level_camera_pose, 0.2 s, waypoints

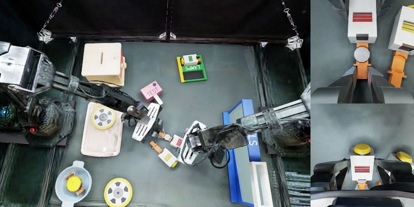R 97 759 126, -16 98 7, -45 -1 -89, 40. L 16 768 168, 45 87 -22, -45 1 -89, 14. Camera 784, -1 93 36, 100 1 0
R524690282484598507455499411040 L504692292545587478455501411014

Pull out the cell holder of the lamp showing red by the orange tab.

R524690282484598507455499411000 L504692292545587479456501410040
